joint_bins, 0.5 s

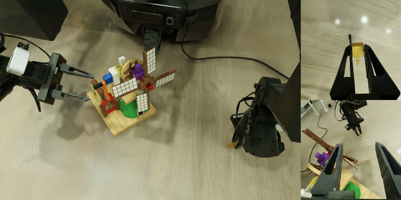R joints 28 89 -45 -38 57 -55, 272 -43 281, -4 100 -8, 92 0 -40, 44. L joints 3 107 -33 -57 -4 -115, 200 346 45, 1 -1 -100, 91 42 0, 15. Camera 516 163 642, -56 -14 -82, -25 97 0

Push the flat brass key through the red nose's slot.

128 128 128 128 128 128 115 127 116 150 113 106 186 0
